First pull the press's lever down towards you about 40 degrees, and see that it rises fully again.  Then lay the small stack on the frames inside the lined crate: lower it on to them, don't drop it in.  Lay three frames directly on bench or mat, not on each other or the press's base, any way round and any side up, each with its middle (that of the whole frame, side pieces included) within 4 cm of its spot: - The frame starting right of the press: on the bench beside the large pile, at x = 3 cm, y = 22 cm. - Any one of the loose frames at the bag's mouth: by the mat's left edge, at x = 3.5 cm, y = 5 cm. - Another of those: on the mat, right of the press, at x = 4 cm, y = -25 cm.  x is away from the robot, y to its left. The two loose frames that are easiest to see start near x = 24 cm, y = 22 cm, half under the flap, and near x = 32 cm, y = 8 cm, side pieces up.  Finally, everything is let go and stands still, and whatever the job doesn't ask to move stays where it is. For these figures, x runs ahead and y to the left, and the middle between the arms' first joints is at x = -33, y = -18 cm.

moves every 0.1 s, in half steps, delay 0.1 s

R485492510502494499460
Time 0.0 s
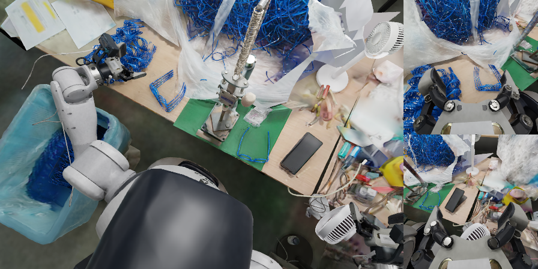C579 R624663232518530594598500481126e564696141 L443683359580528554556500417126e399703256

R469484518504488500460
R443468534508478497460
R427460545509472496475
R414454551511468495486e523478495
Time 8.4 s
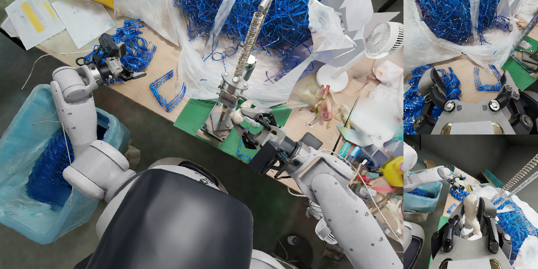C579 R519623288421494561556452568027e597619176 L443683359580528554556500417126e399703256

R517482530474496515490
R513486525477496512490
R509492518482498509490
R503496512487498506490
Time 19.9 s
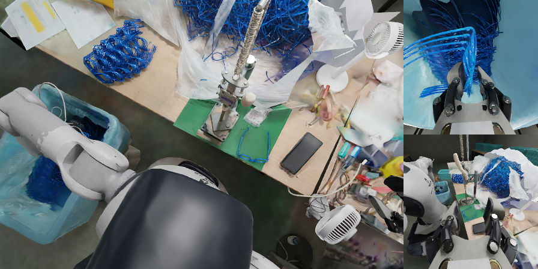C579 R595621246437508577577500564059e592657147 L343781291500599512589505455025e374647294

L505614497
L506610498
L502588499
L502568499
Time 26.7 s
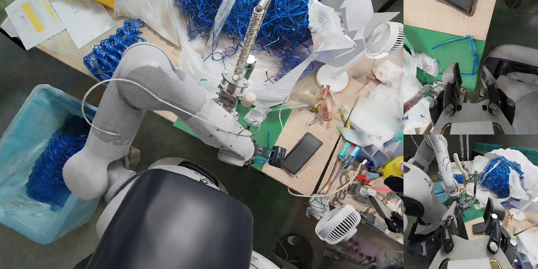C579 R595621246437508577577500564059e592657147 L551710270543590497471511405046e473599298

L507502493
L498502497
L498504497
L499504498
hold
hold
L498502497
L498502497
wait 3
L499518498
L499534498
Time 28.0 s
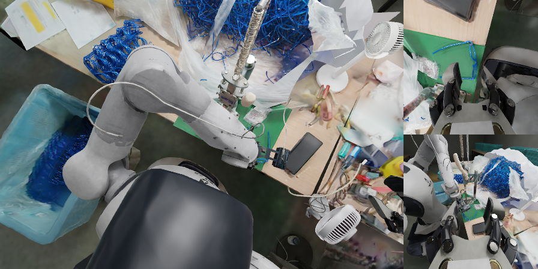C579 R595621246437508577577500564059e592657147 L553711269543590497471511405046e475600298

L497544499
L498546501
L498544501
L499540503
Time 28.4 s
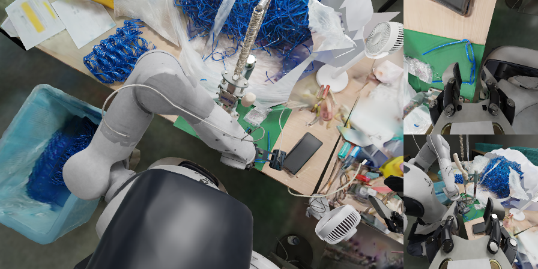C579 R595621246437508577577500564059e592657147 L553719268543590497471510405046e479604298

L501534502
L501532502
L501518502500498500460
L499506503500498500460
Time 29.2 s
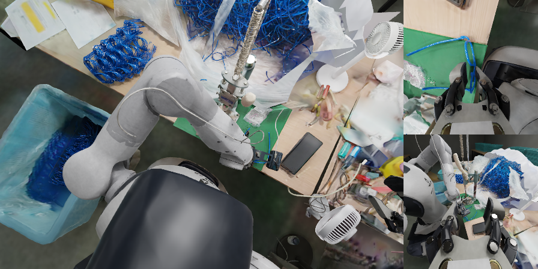C579 R595621246437508577577500564059e592657147 L553725268543590497472511405016e482609298

hold
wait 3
L495480496
L491460489
L481434479498498501490
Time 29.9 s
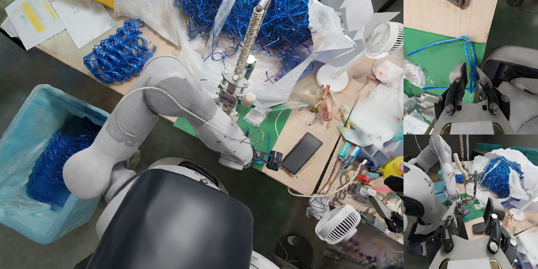C579 R595621246437508577577500564059e592657147 L552723268543590497471511405016e480607298

L470422472496496505490
L443430463487492513490
L419444459480488520490
L400460470479488523490
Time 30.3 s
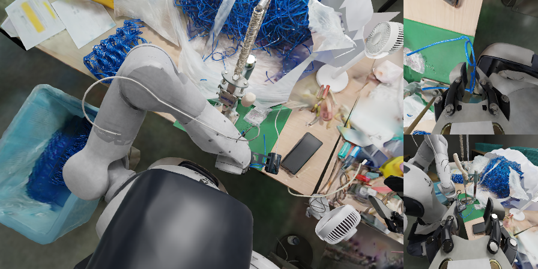C579 R595621246437508577577500564059e592657147 L542711262536593493476502403016e472599299

L395468484480490520490
L389480517485494514490
L388486541491496508490
L391494560496496505490
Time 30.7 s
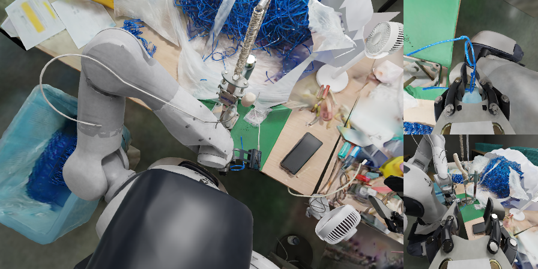C579 R595621246437508577577500564059e592657147 L521705261525595484482488402016e456594305

L397498569
L398500575498498504490
L398500575496500505490
L403502579497502502490
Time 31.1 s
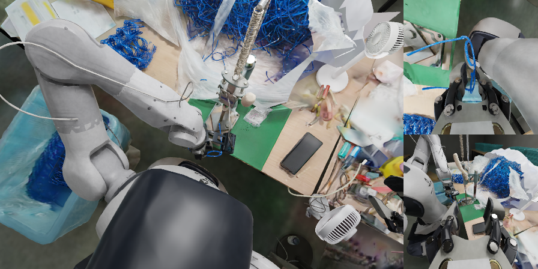C579 R595621246437508577577500564059e592657147 L501705275523596482482486403016e431593309

L409506580496502500490
L412508585501502494490
L417508589507502488490
L421510589506504487490
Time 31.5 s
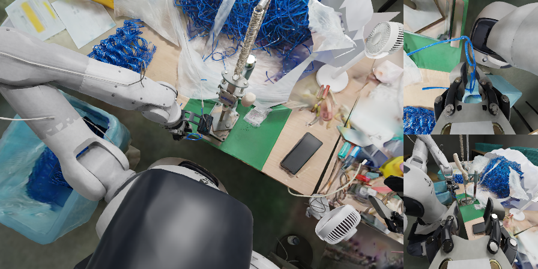C579 R595621246437508577577500564059e592657147 L482706292523596482477488404016e405599306

L425514591506506487490
L431514599506508487490
L432514598506510487490e451522460
L430514602507510488490
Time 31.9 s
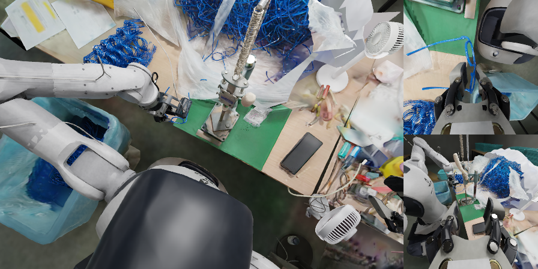C579 R595621246437508577577500564059e592657147 L467709310531594484467495406016e384611298

L426516603505510490490
L429516600505510490490
L431516597505508490490
L448524574503506491490e495524508
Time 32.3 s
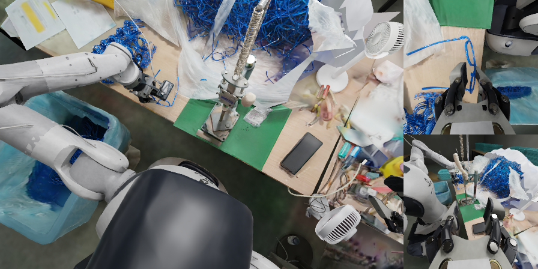C579 R595621246437508577577500564059e592657147 L453712330536592485457502410016e379615295

L464530554503504493490e503522515
L480542525
L494550509
L502544499
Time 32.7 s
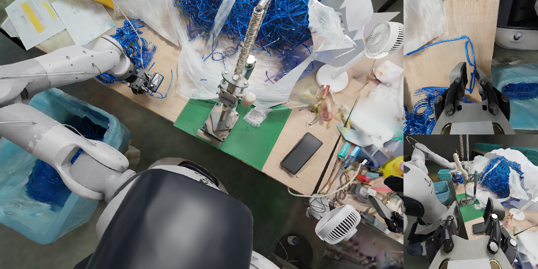C579 R595621246437508577577500564059e592657147 L447719339539591485454505411016e378620296

L501536502
L501520502500498500525e505506508
L501508502500498500525e506494506
L498500501500500500520
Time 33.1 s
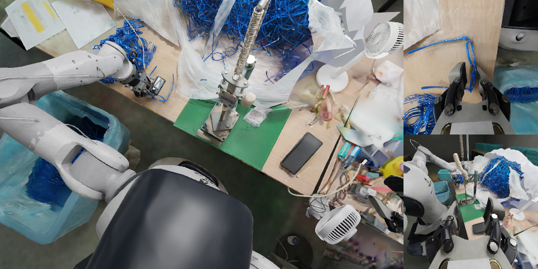C579 R595621246437508577577500564059e592657147 L447725339539591485455505411028e378625298

hold
hold
hold
hold
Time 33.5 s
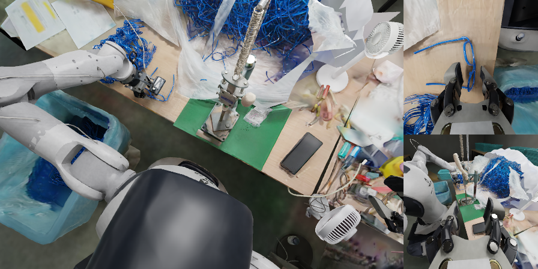C579 R595621246437508577577500564059e592657147 L447725339539591485455505411039e379624298

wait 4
L500480500
L500462500
L507440503500498500500
L509428503499496498500e531418492
L524440515500486496500e537426498
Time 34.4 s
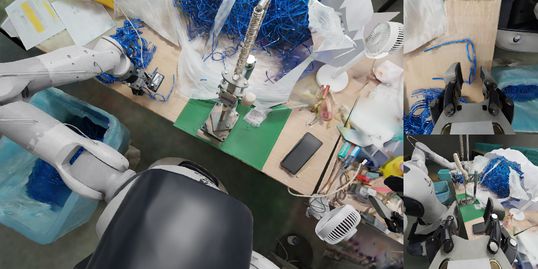C579 R595621246437508577577500564059e592657147 L447716339540590485457505410039e380617297

L535460525497476495500
L551478531495464492500
L563484543494456487500
L566490543494454487500e528490522
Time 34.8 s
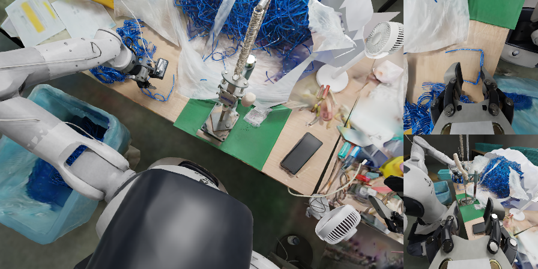C579 R595621246437508577577500564059e592657147 L456708345549587493478504403039e386608298

L567490545493452485500e530492524
L568492542492454488500
L569492541491454487500
L571490540493454485500
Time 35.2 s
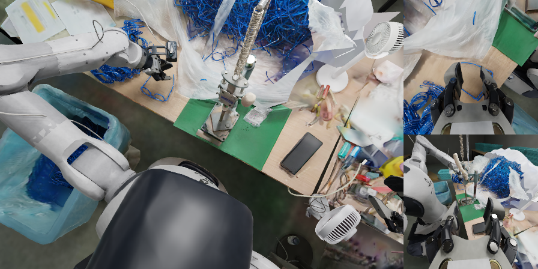C579 R595621246437508577577500564059e592657147 L470706355558581508514499401039e391608303

L569490541493454485500
L572490537491454487500
L573490539491454487500
L574490538493454485500
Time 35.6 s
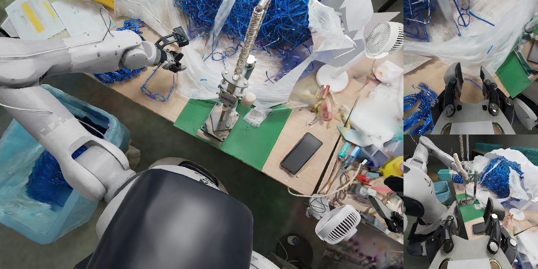C579 R595621246437508577577500564059e592657147 L484703365560576525548491413039e397609308

L574490541493454485500
L567492533494460487500
L559492529495466489500
L544494520496476493500
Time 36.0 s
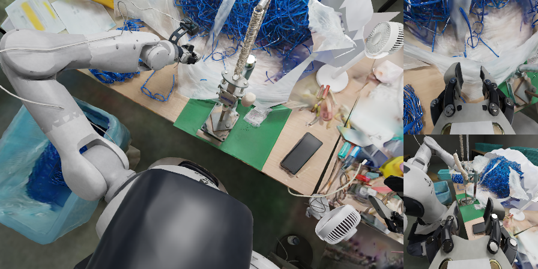C579 R595621246437508577577500564059e592657147 L497701373556572541572481434039e406610314

L531494515498484494500
L517496508500492496500
L507500500
hold
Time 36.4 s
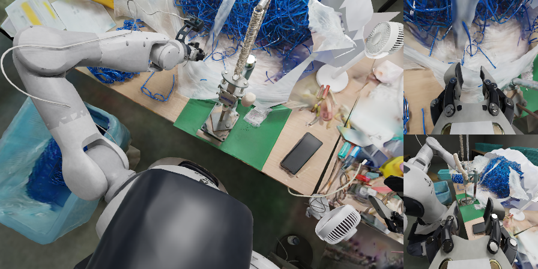C579 R595621246437508577577500564059e592657147 L502701376554570546578478441039e411611316

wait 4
L514508515
L527516528
L538524537500498500500
L540530541
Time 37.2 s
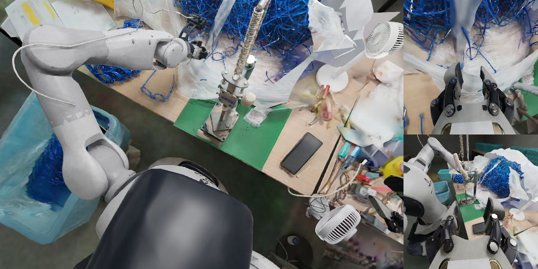C579 R595621246437508577577500564059e592657147 L505703379554570546578478442040e416612318

L536532534
L526532526
L522528519
L520526516
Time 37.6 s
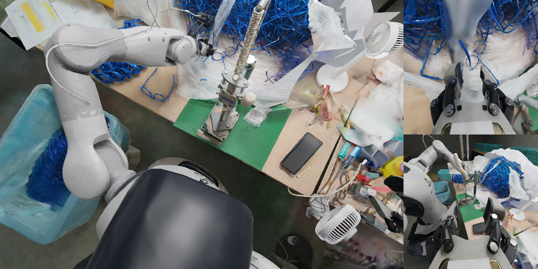C579 R595621246437508577577500564059e592657147 L512708386554570546579478443040e425616322

L511514510500500500461
L504506502500500500461
L501500502500500500474
L502500499500500500494
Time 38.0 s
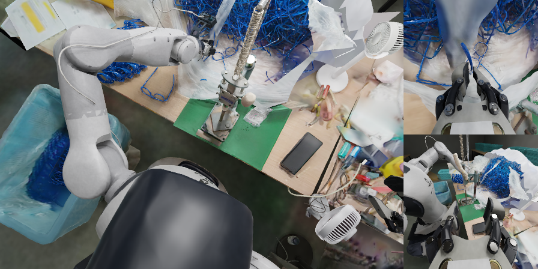C579 R595621246437508577577500564059e592657147 L513711387554570547579478443007e428618323

L500500500500500500495
L500500500500500500495
L502500499500500500495
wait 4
L490488506
L480478513
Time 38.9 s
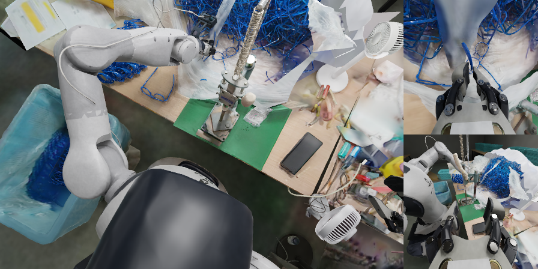C579 R595621246437508577577500564059e592657147 L514711387553570547579478443006e428617323

L474456515
L476442511
L480432494
L480432480
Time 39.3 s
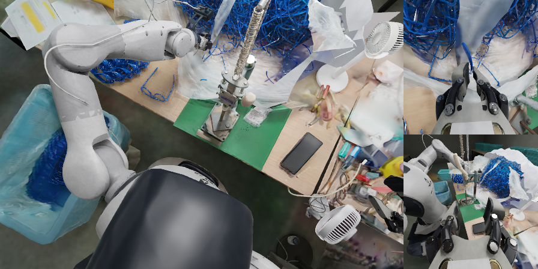C579 R595621246437508577577500564059e592657147 L510702389553571547579478443006e423614321

L484448475
L489464479
L491484487
L495494496
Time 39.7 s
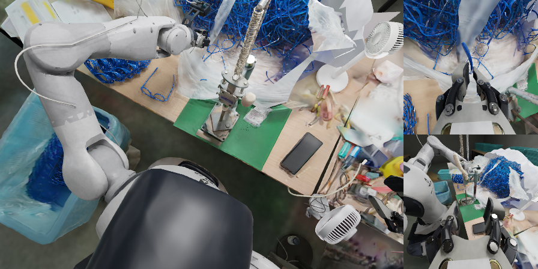C579 R595621246437508577577500564059e592657147 L507693385554570547579478443006e417609317

L496500500
hold
hold
hold
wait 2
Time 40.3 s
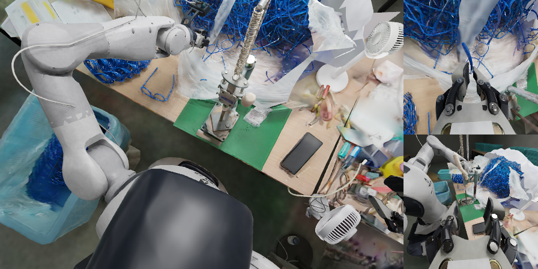C579 R595621246437508577577500564059e592657147 L507693385554570547579478443006e416608317

hold
L491502479500510500495
L483502459503518501495
L467506426504530502495
L459506403506540501495
L450508389504544502495
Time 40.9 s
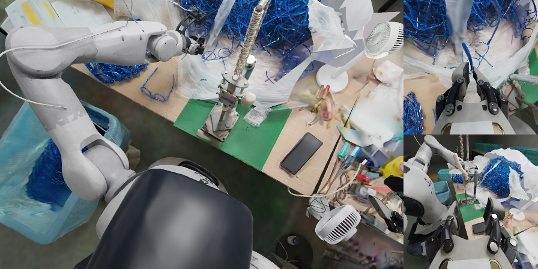C579 R595621246437508577577500564059e592657147 L502693375560570539568481429006e408608313

L448506386504546502495
L450504385506546501495
L451504387506544501495
L452504386504546500495
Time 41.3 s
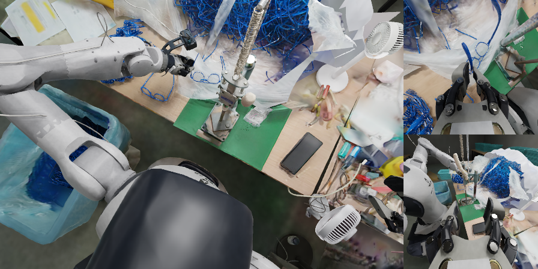C579 R595621246437508577577500564059e592657147 L491695352568570521541487410006e390611304

L454502387506546501495
L462504386506544501495
L467506383507544503495
L489508379505540504495
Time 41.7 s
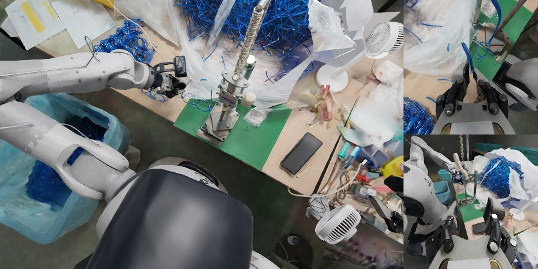C579 R595621246437508577577500564059e592657147 L483696329571570500508492401006e383608295

L506506377504538502495
L536504379500534500495
L553506387498530501495
L576504396496528500495
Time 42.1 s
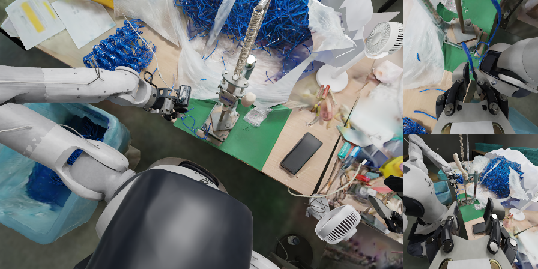C579 R595621246437508577577500564059e592657147 L486698305567572484484494402006e384607294

L589500405490526499495
L598496413492518498495e612478589
L606504406495518503495e669428589
L611510395499514503495e687436577
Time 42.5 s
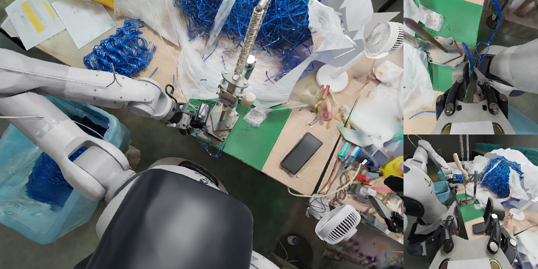C579 R595621246437508577577500564059e592657147 L502698290565572474472491404006e393613307

L600512405503506501495
L583508444501486497495
L577504472500472496495
L568504502493458497495
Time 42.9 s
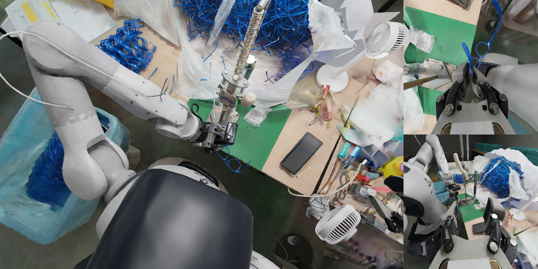C579 R595621246437508577577500564059e592657147 L521700278566572479478492403006e423606317

L566504514487452499495
L561504528484450498495
L554504529486452497495
L542508525489460498495
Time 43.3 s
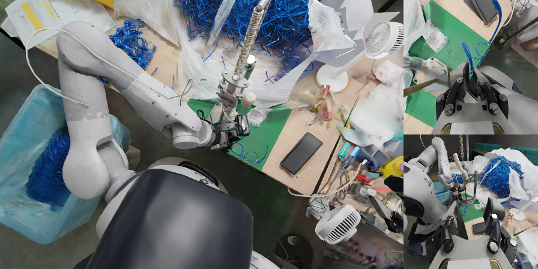C579 R595621246437508577577500564059e592657147 L534701283571570498514484402006e435612321

L536512515490470499495e547518503
L522524508494484502495e546504497
L512534504500494500495
L501540502
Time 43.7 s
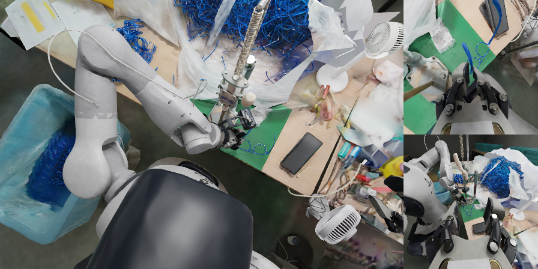C579 R595621246437508577577500564059e592657147 L540704286571570507531478407006e443616322

L498538497e532498494
L499522498500500500540e525488491
L501508502503502501540
L501500502500500500532
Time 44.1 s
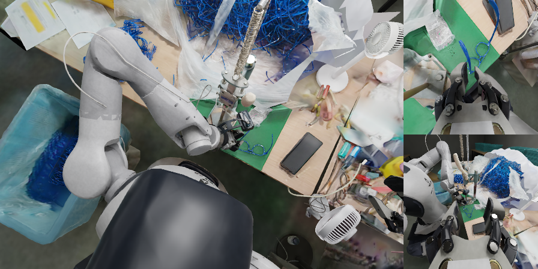C579 R595621246437508577577500564059e592657147 L539709286571570508532478408024e447617322

L502500499500500500511
hold
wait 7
L480494494
L459490488
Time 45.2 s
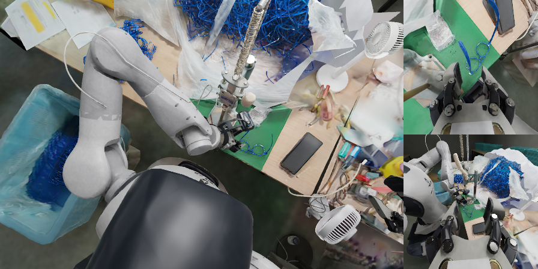C579 R595621246437508577577500564059e592657147 L539709286571570508532479408045e447616321

L442488480501510502500
L438488478504520502500e458454487
L444494479502530506500e460442478
L451498484501538509500
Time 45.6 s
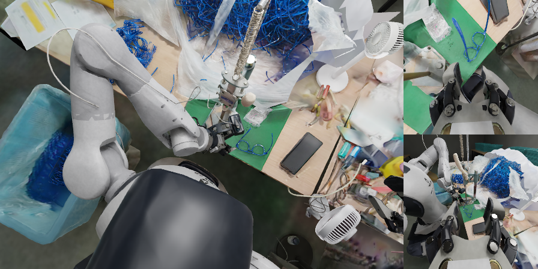C579 R595621246437508577577500564059e592657147 L529707281571571501522479405045e440611320

L454500491506546506500
L450500489510552501500
L441504497511546502492
L436504508510540505492
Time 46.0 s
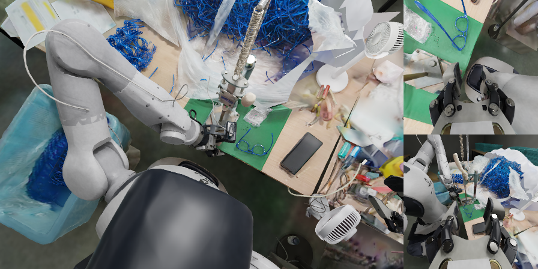C579 R595621246437508577577500564059e592657147 L520707277566573480488484402044e432602316

L422502534509526511494
L411500562509512513500
L410498582509496513500
L411500591509484513500
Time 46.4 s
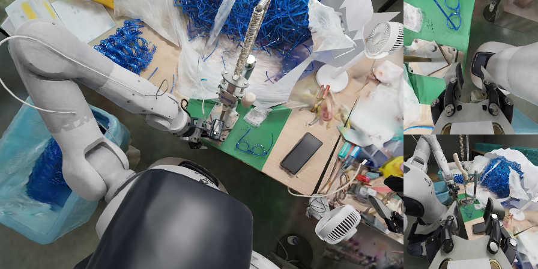C579 R595621246437508577577500564059e592657147 L504707284556579474472488405037e421596310

L421498599513484513500
L428498606518488512500
L446498616518498512500
L456500621516506514500
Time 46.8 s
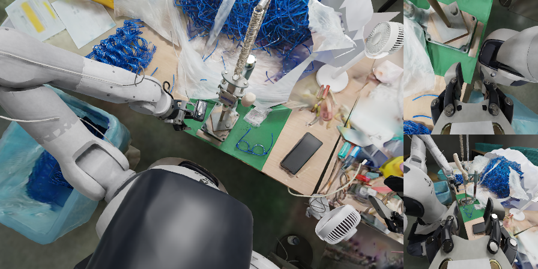C579 R595621246437508577577500564059e592657147 L489707303550585485479495402037e409592303

L474500629517514515500
L485502628518518517500
L500502629520522516500
L507502626519526514500e547524539
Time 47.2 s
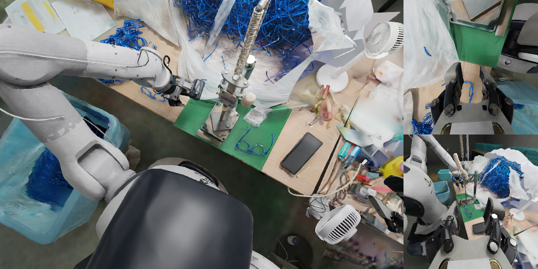C579 R595621246437508577577500564059e592657147 L484708328539592491468504405037e414592305

L513502627519528514500e550530541
L517502627519526514500
L517502627519526514500
L515504626516528514500
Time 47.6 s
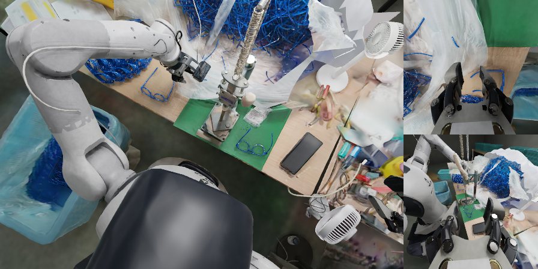C579 R595621246437508577577500564059e592657147 L486708353528596496449512415037e425598312

L514504624516528514500
L515502626519526514500
L514502615518524512500e582548521
L512502604515522512500e584552515
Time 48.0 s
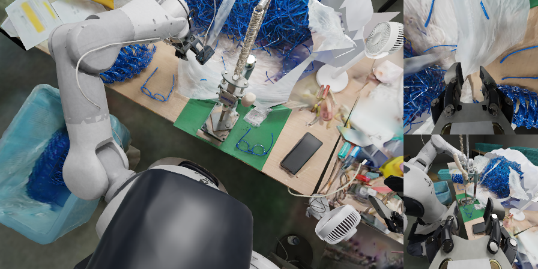C579 R595621246437508577577500564059e592657147 L489708377518598503431515429037e437607319

L501504580512516511500
L499504558510508508500
L497504528505504504500
L497502509
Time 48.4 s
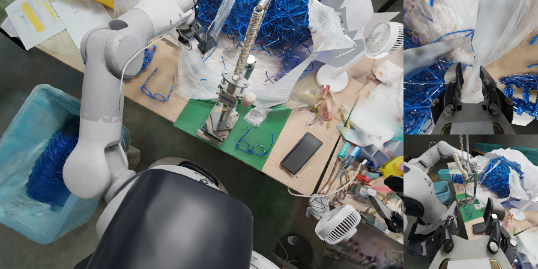C579 R595621246437508577577500564059e592657147 L491708391514599509423516438037e448615321

L496502500e509498496
Le509498496
L494500502
L497498502
